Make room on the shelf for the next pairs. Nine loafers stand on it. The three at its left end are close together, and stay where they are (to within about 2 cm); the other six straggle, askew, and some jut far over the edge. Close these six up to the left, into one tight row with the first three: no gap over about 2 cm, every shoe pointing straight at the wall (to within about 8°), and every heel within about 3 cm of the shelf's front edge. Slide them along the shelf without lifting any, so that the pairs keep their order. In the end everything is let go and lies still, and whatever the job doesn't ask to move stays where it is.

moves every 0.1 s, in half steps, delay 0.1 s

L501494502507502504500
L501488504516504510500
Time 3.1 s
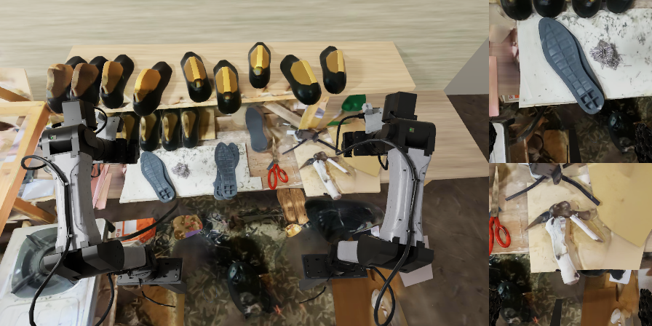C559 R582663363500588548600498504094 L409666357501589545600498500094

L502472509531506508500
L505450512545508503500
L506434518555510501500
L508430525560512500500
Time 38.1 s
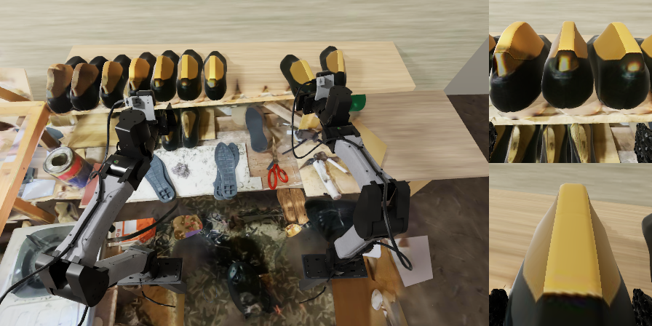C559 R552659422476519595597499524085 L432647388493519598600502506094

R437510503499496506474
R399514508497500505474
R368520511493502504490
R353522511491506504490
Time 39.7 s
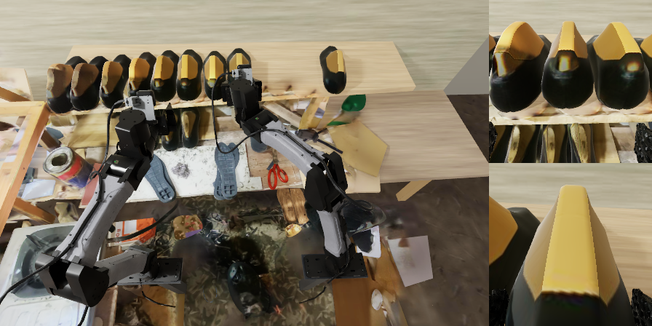C559 R495658430493519598600499507084 L432647388493519598600502506094

R512516511498506500490
R506514508498506500514
R504514507498504500511
R507510481496506499509
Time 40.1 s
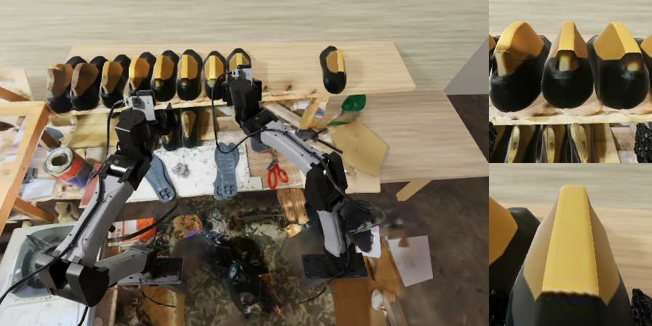C559 R495658430493519598600499507088 L432647388493519598600502506094

R510512453492508498500
R539496415492510498500
R567470380494510499500
R623444378498514501500
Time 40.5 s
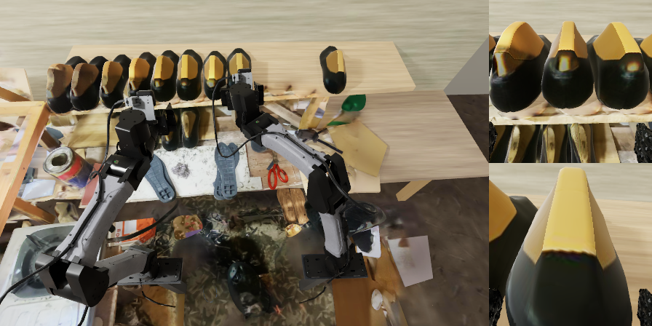C559 R496660424494522597600497507093 L432647388493519598600502506094

R670434394501518504500
R699462421498522501500
R711498445495524497500
R704528468491520494500
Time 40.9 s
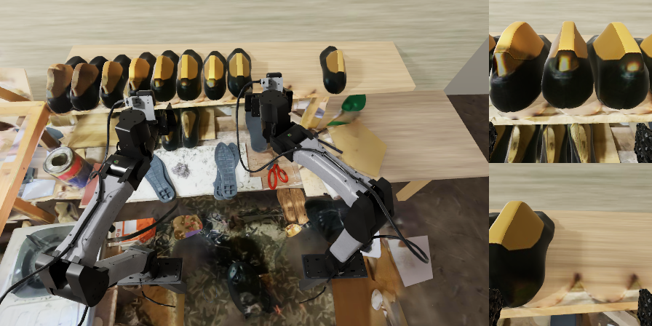C559 R520646407499517598600501500093 L432647388493519598600502506094

R689542477489514493500
R680536497493510496500
R675528510497508497500
R650534551498504500500
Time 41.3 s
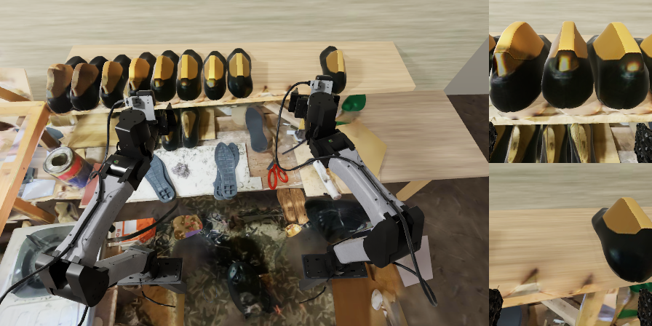C559 R555647406513518597599500487093 L432647388493519598600502506094

R626540589498500500500
R568546593498494500500
R524546586496492499500
R497520545500490500500
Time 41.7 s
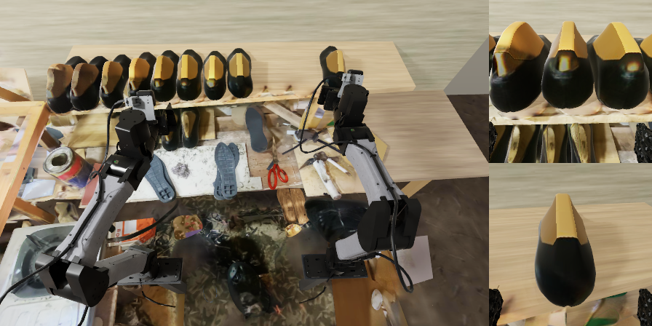C559 R577654418519521596598499481093 L432647388493519598600502506094

R493490521506494501500
R496482507508496500500
R499490504
hold
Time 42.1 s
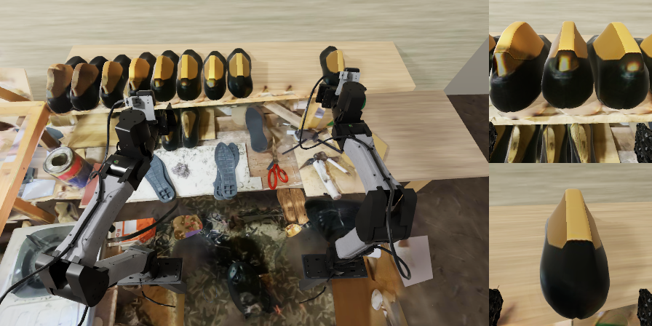C559 R576654422515520597599499485093 L432647388493519598600502506094

hold
R501504502
R501504502
R502506500
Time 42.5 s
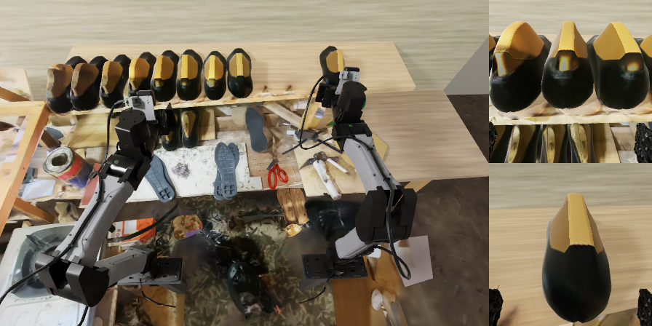C559 R575654422514519597599499486093 L432647388493519598600502506094

R502506500
R502508500
R502508500
R502508500
R509512515
R514514528
R519524550
R521530565
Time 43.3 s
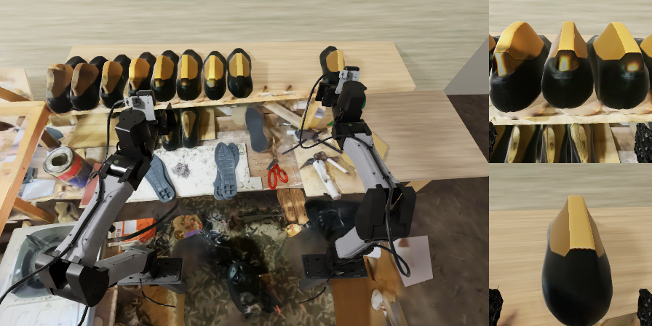C559 R576654424514519597599500486093 L432647388493519598600502506094

R520532571
R517528572
R515518555
R513510540
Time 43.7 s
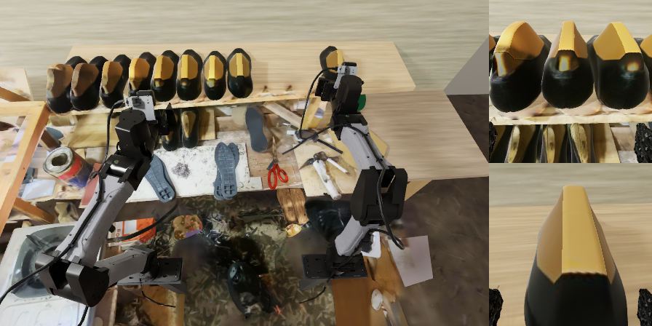C559 R578659435514520597599499486093 L432647388493519598600502506094

R509506521
R507506512
R509512506500500500460
R509518506498500500460
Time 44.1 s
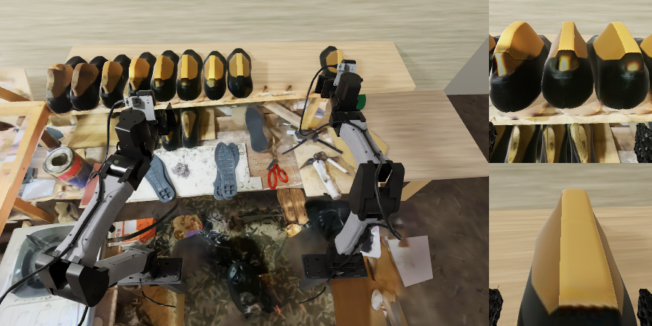C559 R579659438514519597599499486083 L432647388493519598600502506094

R470520503498494500474
R435520498496488501477
R405518493496486501477
R373516487495484503477
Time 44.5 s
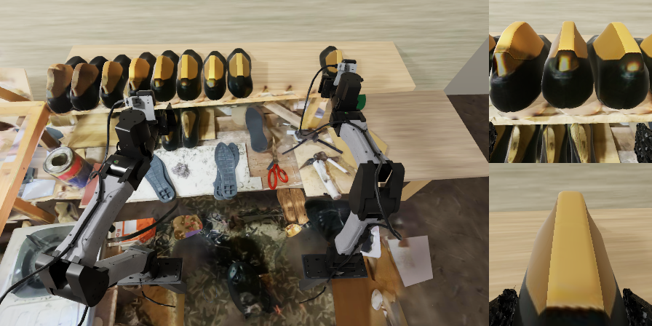C559 R578659438514518597599499486072 L432647388493519598600502506094

R349518486495480505490
R347522487491480504490
R357524485491482504490
R368528486489486503490
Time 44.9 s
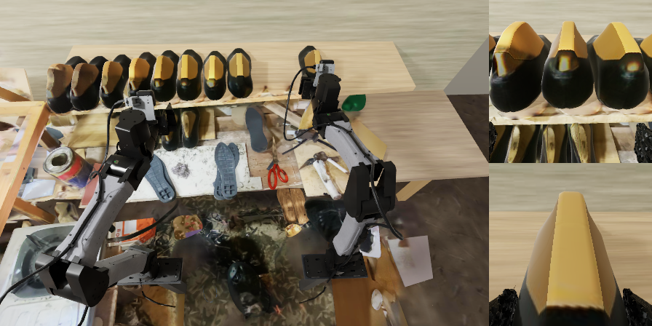C559 R558658436505518598600499495071 L432647388493519598600502506094

R371526489491488502490
R370526491491488502490
R367526488491486502490
R365526487491486502490
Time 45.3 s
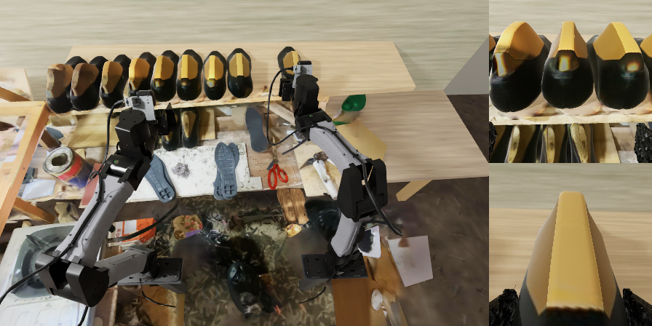C559 R539658435499518598600499501071 L432647388493519598600502506094

R374526485491488502490
R384528486491488502490
R412528489491492502490
R434528492491494502490
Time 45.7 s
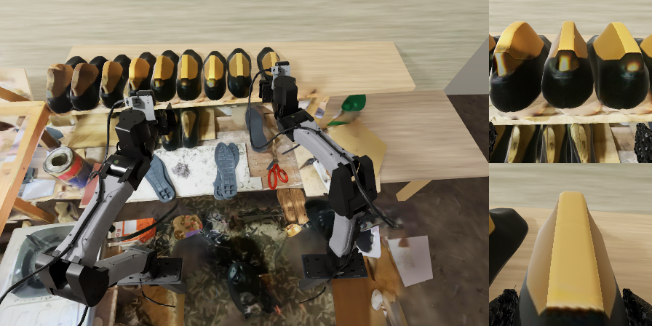C559 R522658433493518598600499507071 L432647388493519598600502506094

R479522501494502501490
R513516507496506501490
R513516507496506501490
R511516507496506501490
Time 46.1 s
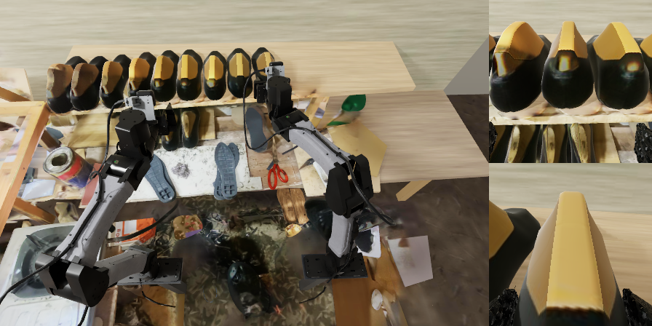C559 R519658433492518598600499508071 L432647388493519598600502506094

R505516503496504501516
R505514503496504501516
R506514485494506501513
R506514467489508501500
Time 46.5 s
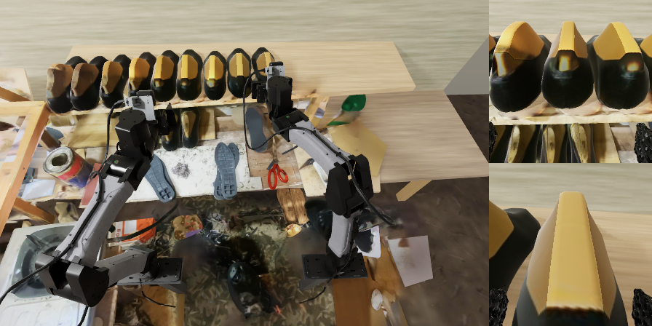C559 R519658433492518598600499508086 L432647388493519598600502506094

R510502434489506501500
R516488403490506500500
R521468371494506501508
R526452360498508501508
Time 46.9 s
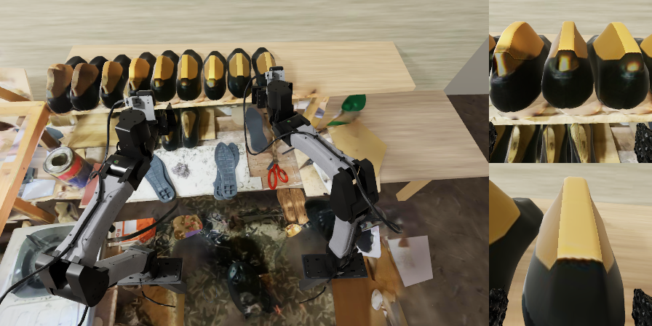C559 R519658425492521598600498509087 L432647388493519598600502506094

R531464359496510501500
R531482366492512498500
R530510396489512495500
R527528424487512495500
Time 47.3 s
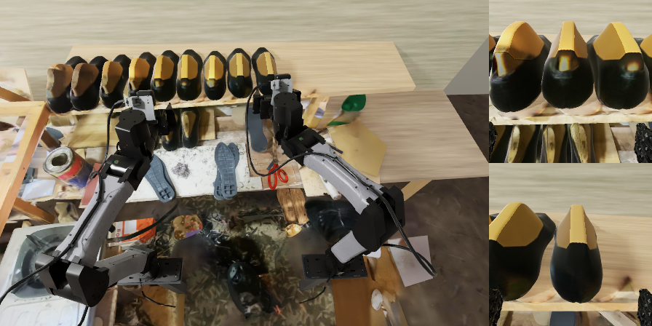C559 R520645404490516598599501510093 L432647388493519598600502506094

R525534467489512495500
R518530492491510494500
R515526498493508496500
R515526498493508496500
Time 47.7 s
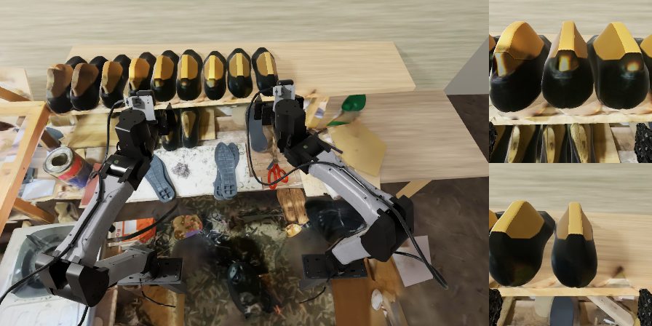C559 R521645399491516598600501509093 L432647388493519598600502506094

R515526498493508496500
R515526498493508496500
R513526497493508496500
R513526497493508496500
R513526497493506496500
R511526497493506496500
R511526497493506496500
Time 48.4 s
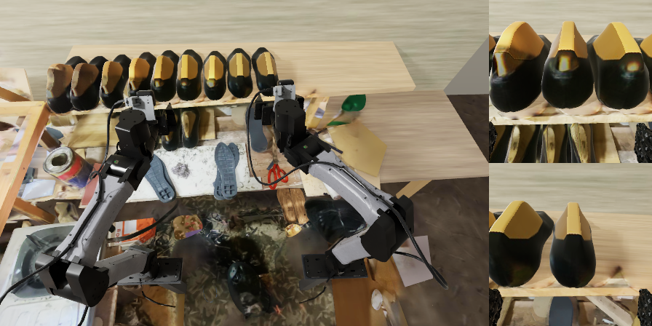C559 R521645399492516598600501508093 L432647388493519598600502506094

R511526497493506496500
R511526497493506496500
R511526497493506496500
R509524498493504496500
R507518498495502497500
R505510497
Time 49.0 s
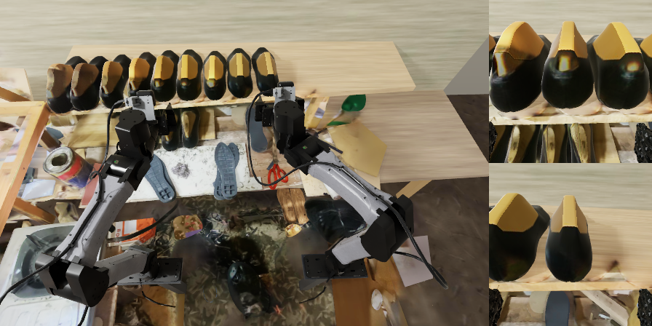C559 R522647399494518598600499507093 L432647388493519598600502506094

R502506499
R502502499
hold
hold
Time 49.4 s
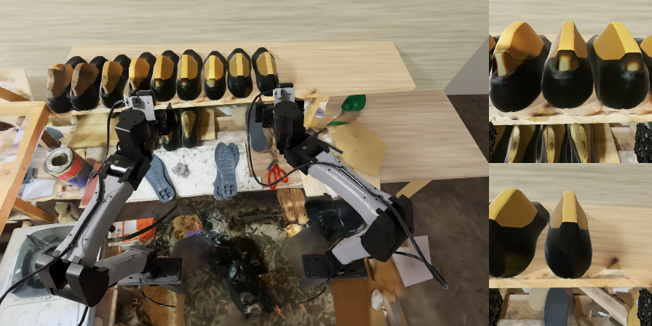C559 R522648399494519598600499507093 L432647388493519598600502506094

hold
hold
hold
hold
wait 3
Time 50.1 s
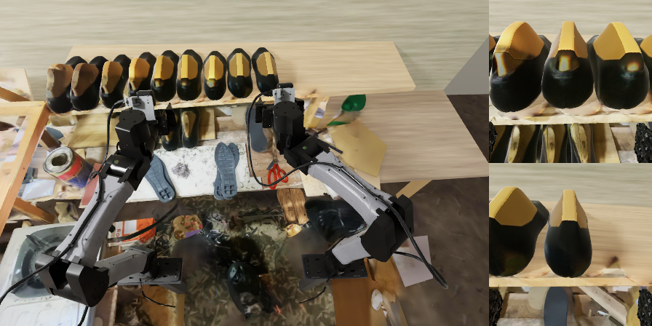C559 R522648399494519598600498507093 L432647388493519598600502506094

hold
hold
hold
hold
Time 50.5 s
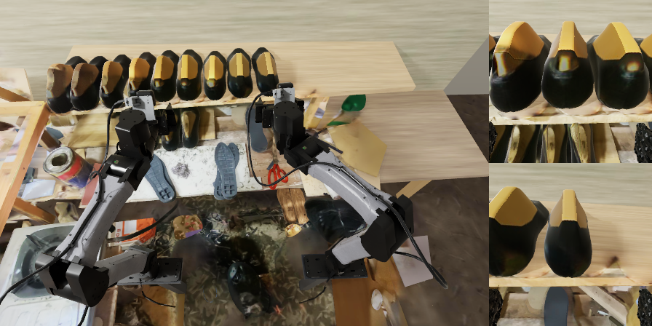C559 R522648399494519598600499507093 L432647388493519598600502506094

hold
hold
hold
hold
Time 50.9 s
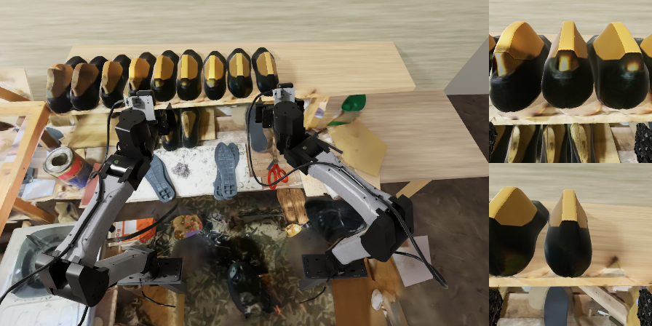C559 R522648399494519598600499507093 L432647388493519598600502506094

done
